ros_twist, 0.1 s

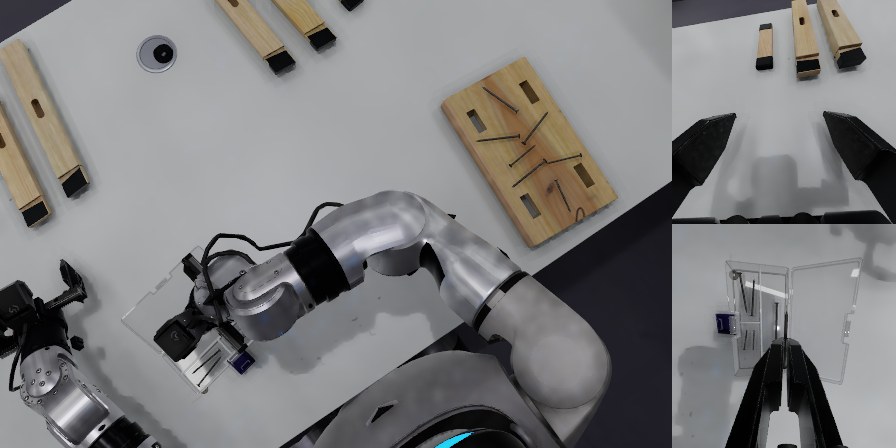R 247 113 62, 8 36 -93, 98 16 14, 2. L 415 278 33, 84 -1 -53, -8 -99 -10, 85. Camera 142 -9 773, 14 -10 -98, -58 -81 0

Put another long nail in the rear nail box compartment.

right_twist: {linear: {x: -0.014, y: 0.028, z: -0.012}, angular: {x: 0.00, y: 0.00, z: 0.00}}
right_gripper: {position: 0.000}
left_twist: {linear: {x: 0.000, y: 0.000, z: 0.000}, angular: {x: 0.00, y: 0.00, z: 0.00}}
left_gripper: {position: 0.085}
